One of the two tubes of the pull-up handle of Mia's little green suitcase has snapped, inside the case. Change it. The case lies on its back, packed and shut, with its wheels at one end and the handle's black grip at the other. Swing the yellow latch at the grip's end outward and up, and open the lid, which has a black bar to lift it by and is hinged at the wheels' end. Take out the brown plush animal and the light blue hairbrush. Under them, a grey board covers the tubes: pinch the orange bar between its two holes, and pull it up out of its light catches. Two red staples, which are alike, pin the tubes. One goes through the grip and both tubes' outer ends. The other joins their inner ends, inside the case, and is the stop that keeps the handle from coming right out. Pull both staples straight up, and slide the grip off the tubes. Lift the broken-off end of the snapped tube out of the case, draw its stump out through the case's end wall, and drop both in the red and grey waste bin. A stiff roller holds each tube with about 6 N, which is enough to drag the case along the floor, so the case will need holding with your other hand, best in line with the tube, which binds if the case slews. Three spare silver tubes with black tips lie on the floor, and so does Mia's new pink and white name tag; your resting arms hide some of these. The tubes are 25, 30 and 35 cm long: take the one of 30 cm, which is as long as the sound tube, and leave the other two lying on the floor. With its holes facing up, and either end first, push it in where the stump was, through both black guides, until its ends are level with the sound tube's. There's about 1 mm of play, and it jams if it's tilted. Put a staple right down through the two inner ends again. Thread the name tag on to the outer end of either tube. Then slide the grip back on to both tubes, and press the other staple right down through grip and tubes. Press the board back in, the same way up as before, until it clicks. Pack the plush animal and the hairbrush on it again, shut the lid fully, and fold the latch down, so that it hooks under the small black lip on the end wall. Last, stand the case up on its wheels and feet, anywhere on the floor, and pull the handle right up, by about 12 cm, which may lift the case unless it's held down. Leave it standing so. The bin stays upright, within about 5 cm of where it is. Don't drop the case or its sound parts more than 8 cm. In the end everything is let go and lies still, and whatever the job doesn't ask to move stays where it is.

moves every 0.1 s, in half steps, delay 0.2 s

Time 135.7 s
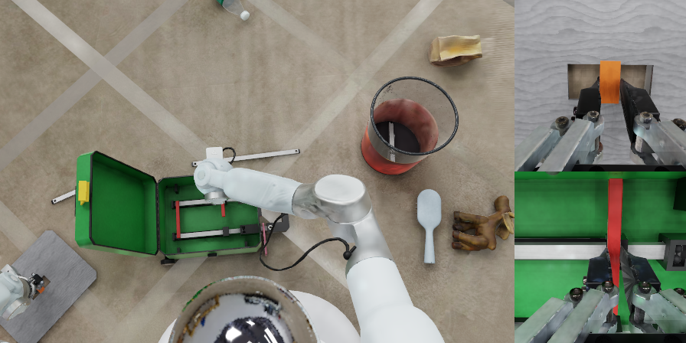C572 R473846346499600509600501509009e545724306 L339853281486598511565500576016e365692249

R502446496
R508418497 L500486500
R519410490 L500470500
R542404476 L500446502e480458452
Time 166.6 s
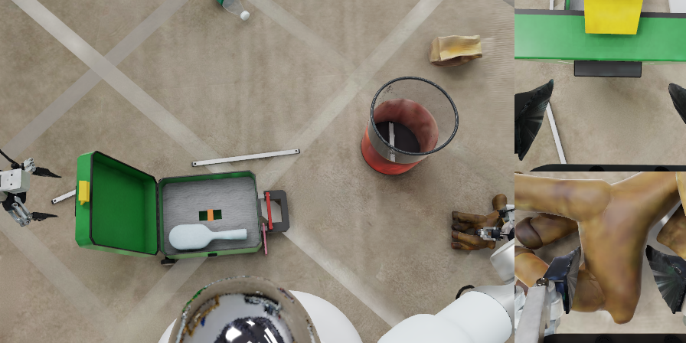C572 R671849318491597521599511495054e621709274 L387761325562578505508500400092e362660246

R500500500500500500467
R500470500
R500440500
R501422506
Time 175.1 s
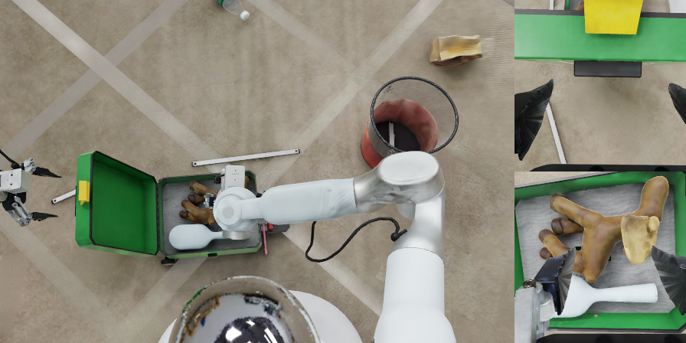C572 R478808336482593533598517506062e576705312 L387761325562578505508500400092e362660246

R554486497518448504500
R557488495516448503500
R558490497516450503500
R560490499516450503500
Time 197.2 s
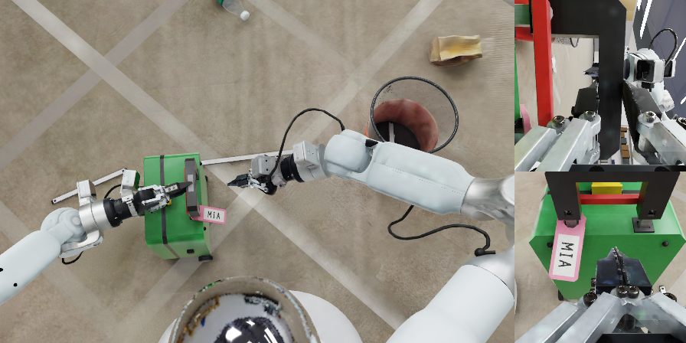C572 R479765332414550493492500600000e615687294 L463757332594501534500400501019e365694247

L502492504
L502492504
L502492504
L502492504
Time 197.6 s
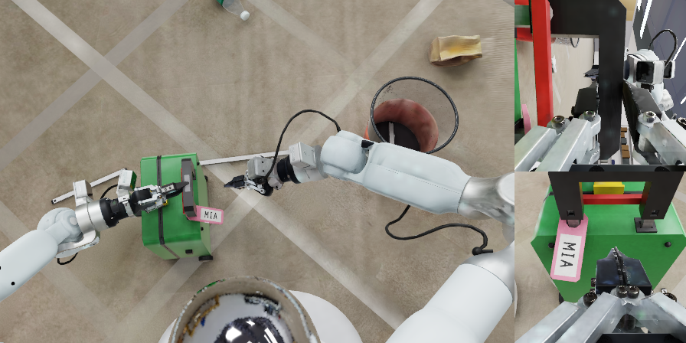C572 R478765331414550493491500600000e614688295 L461757332594501534500400501019e364693248

L502492502
L502492502
L502492502
L502492502
L502492502
L500492502
L500492502
L502492502
L502492502
L502492502
L500492502
L500492502
R476512498 L502494502
R452524496 L502494502
R429534490 L500494502
R424538491 L500494502
R424538491 L502494502
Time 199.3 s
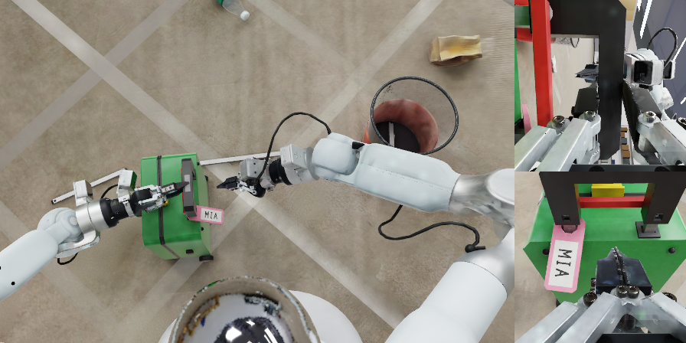C572 R472768331414550493492500600000e610691298 L462757332594501534500400500019e364693248

R428536494 L502494502e501488510
R452526498 L500494502e501486512
R474516500 L500494502
R488512503 L500494502
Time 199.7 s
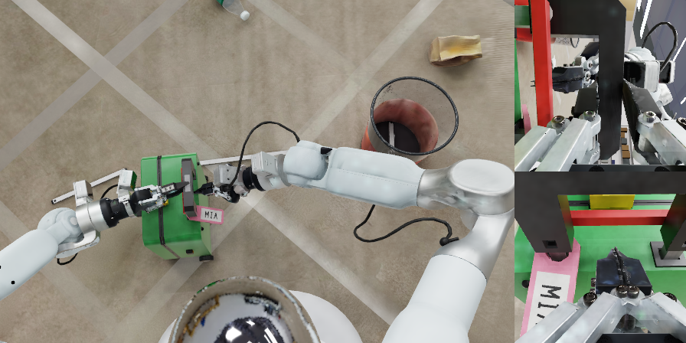C572 R458775329414550493492500600000e600697304 L462757332594501534500400500019e365692249

R488510499 L500494502
R490510499 L498494502
R492510499 L498494502
R494506499 L498482502e498482504
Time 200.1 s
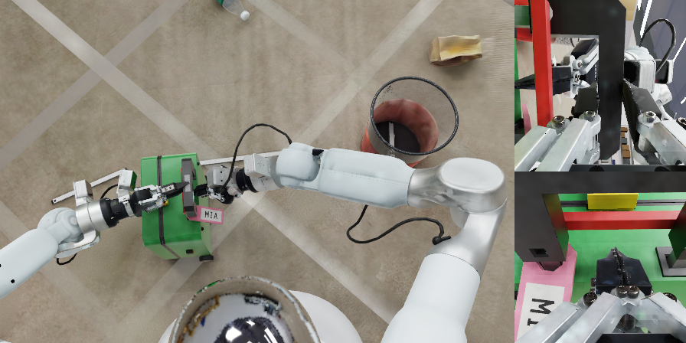C572 R455778330414550493492500600000e596699306 L462757332594501534501400500019e365691250

R498504498 L498470502e494474499
R500504498 L500442502
R502506498 L504424502
R502506498 L504410504
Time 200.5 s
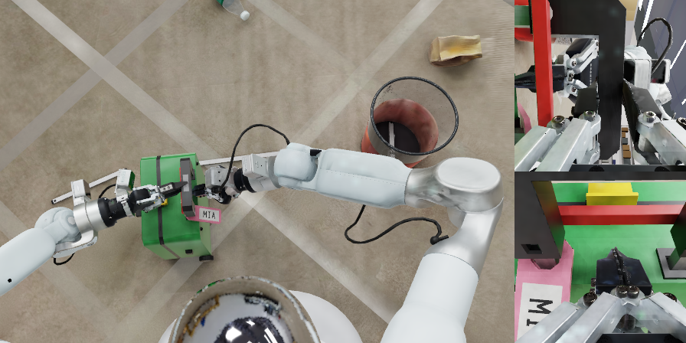C572 R454778330413550493492500600000e596699306 L461755331594502534501400501019e364688250

R502506498 L506404505
R502506498 L506400505
R502506498 L506402503e491462467
R502506498 L506406503e493464469
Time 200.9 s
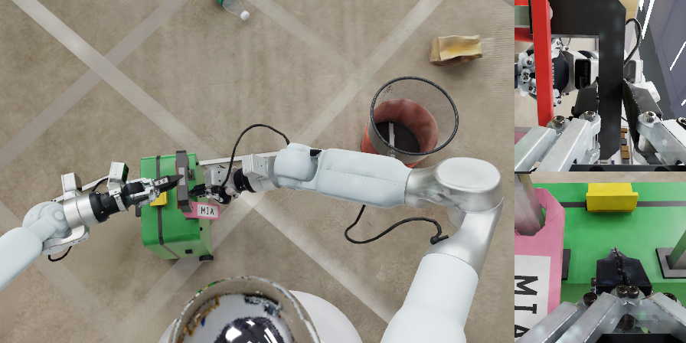C572 R454778330413550493492500600000e596699306 L461742332594502534502400502019e361682243

R502506498 L504412500
R502504498 L504434500
R502504498 L504450502
R502504498 L502460502
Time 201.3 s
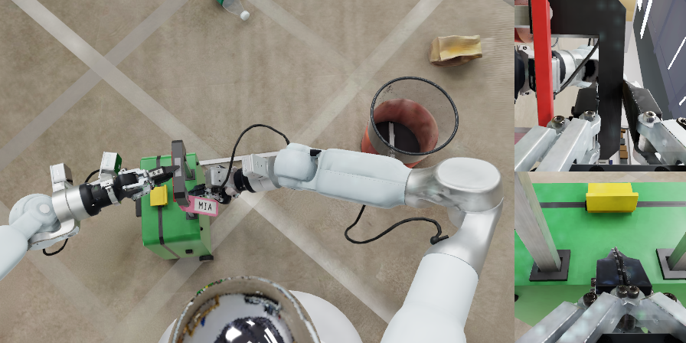C572 R454778330413550493492500600000e596699306 L461727332594502534501400501019e360676237

R502504498 L500458502
R502504498 L502460502
R502506500 L506462505503500494490
R504506500 L506462505503500492490
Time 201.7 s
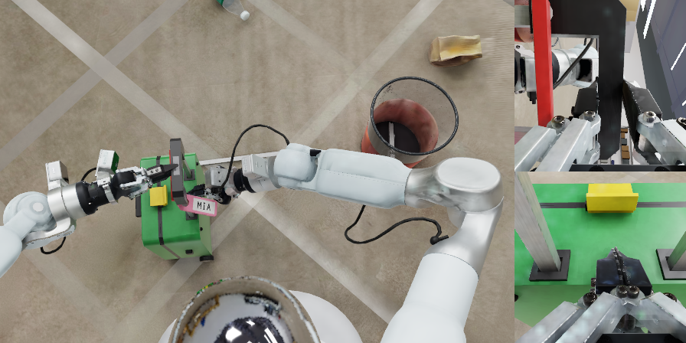C572 R454778329413549493491500600000e596699306 L461725331594504534503400502019e360675234

R504506500 L506462505505500492490
R504506500 L506462505505500492490
R504506500 L506462505505500492490
R504506500 L506462505505500492490
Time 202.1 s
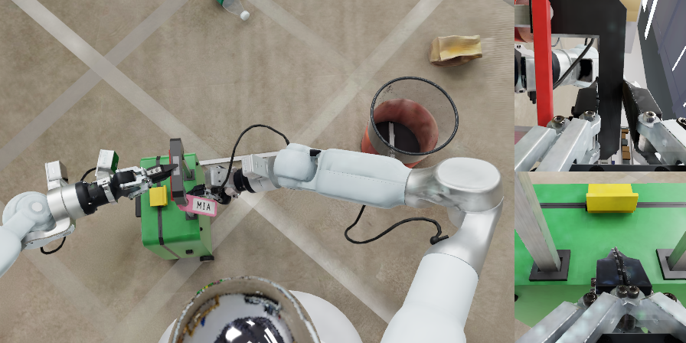C572 R453778329413549493491500600000e596699306 L461725331594504534504400502019e360675234

R504506500 L506462505505500492490
R504506500 L506462505505500492490
R504506500 L506462505505500492490
R504506500 L506462505505500492490
R504506500 L506462505505502492490
R504506500 L506462505505502492490
R504506500 L506480505505500492518
R504506500 L506496505505500492518
R504506500 L504496504503500494516
R502504500 L498504504
L496506504
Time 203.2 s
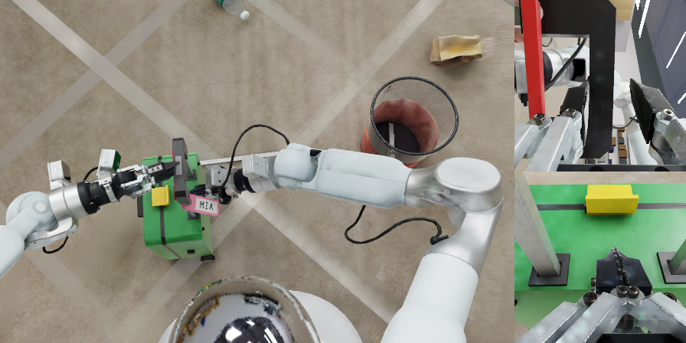C572 R454778330414550493492500600000e596699306 L462723331594500533500400500035e360676235

L496506502
L496506502
L496506502
L496506502
L496506502
L496506502
L496506502
L496506502
L498506502
L498504500
L500504498
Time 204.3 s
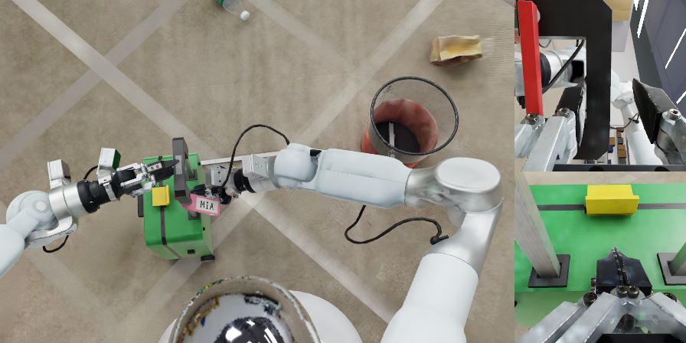C572 R454778330414550493492500600000e596699306 L461723332594500534500400500037e360676236

L500504498
L500504498
L500504498
L500504498
L500504498
L500504498
L500504498
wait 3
R502488500 L492498495500500500507
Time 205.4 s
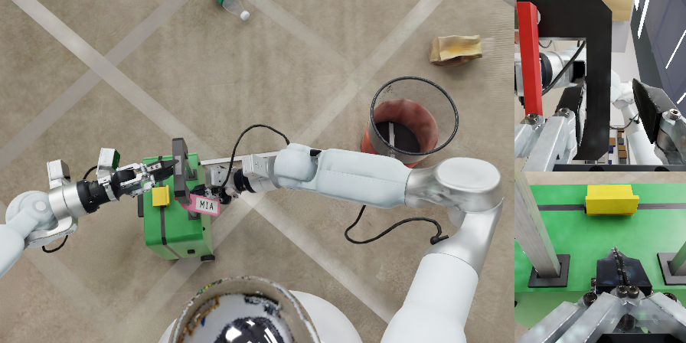C572 R454778330414550493492500600000e596699306 L461723332594500534500400500037e360676235

R506474501 L483494492500500500507
R536456503 L469494489500500500506
R560440507 L461494489
R583432513 L447498485
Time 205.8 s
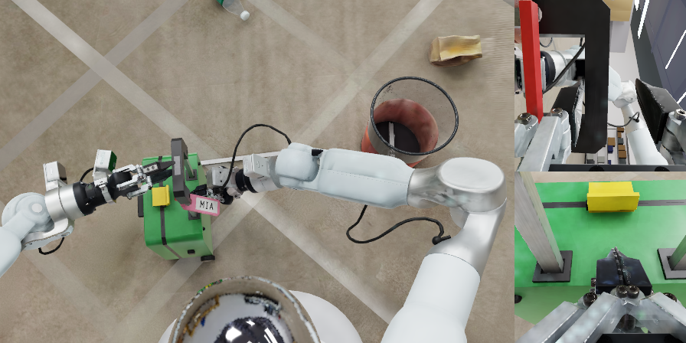C572 R456777329414551492492501600000e598697305 L459723331594500534500400500043e360675234

R589426510 L439500481
R572434508 L439504481
R552446507 L447504483
R520464502 L473504492
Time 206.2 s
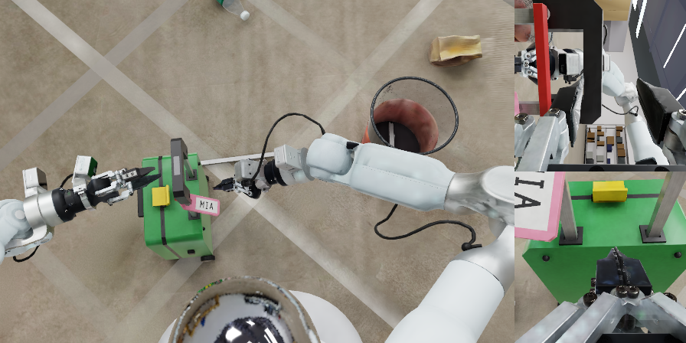C572 R473767331415551493492501600000e610690298 L449722327594499534499400500044e359669232

R502478504 L492502499
R492482499
R492484501
R492484501
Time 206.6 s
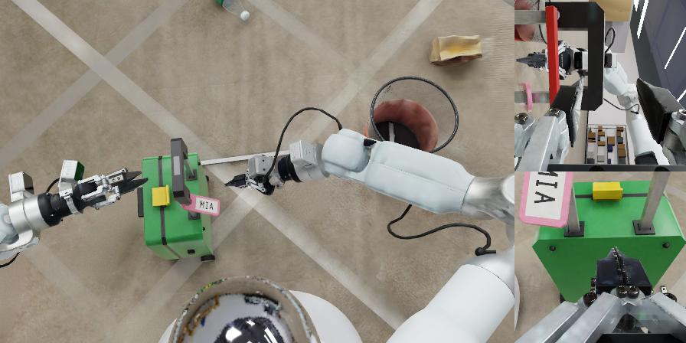C572 R479763331414551493492501600000e615687294 L444722326594500534500400500044e360664232

R494484501
R494484501
R494484501
R494484501
R494484501
R494488501
R496494502
hold
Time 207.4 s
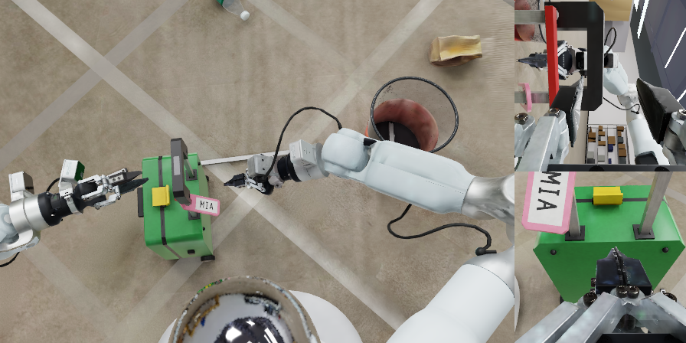C572 R478762331414550493492500600000e615686294 L444722326594500534500400500044e360664232

hold
hold
hold
hold
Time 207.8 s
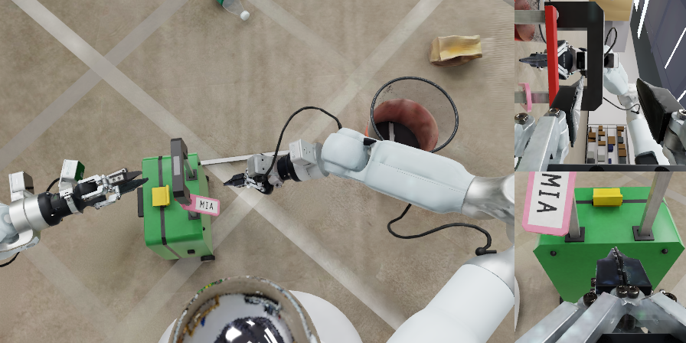C572 R478762331414550493492500600000e615686294 L444722326594500534500400500044e360664232

hold
hold
hold
hold
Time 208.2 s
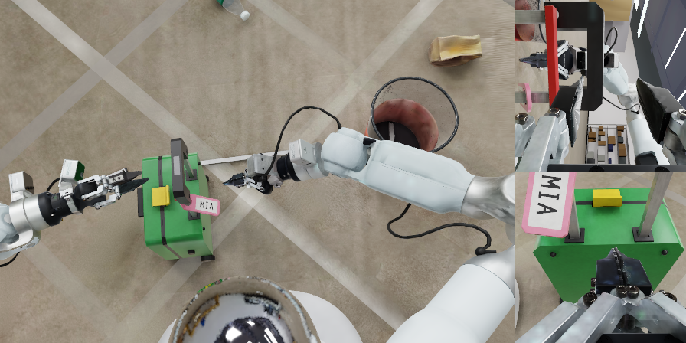C572 R478761331414550493492500600000e615686294 L444722326594500534500400500044e360664232

hold
hold
hold
hold
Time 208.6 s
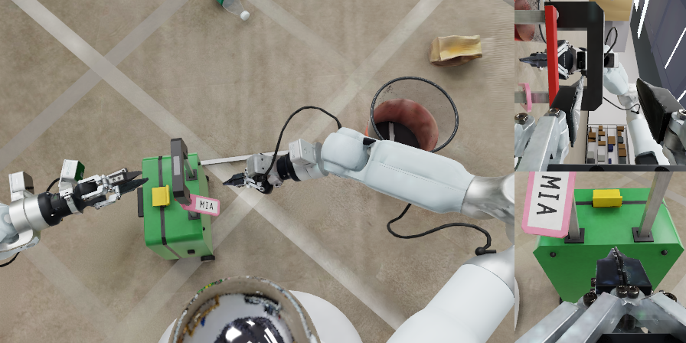C572 R478761331414550493492500600000e615686294 L444722326594500534500400500044e360664232

done
